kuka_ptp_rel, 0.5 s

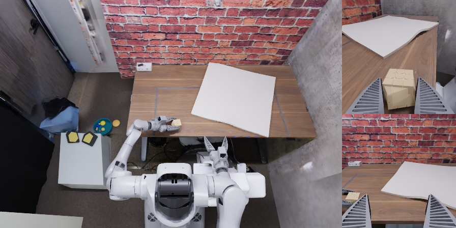R joints -126 10 7 -163 1 -17 12, 346 -260 239, 94 0 -34, -1 -100 -1, 119. L joints 38 26 22 -88 -3 18 -54, 542 -17 54, 31 -80 -51, -94 -35 -2, 75. Camera -131 -1 1399, 49 2 -87, 0 -100 -2

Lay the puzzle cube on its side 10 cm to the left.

L: PTP_REL {A1 -20.46, A2 3.57, A3 18.15, A4 -10.52, A5 13.22, A6 34.77, A7 -11.03}
L: GRIP(69.1)
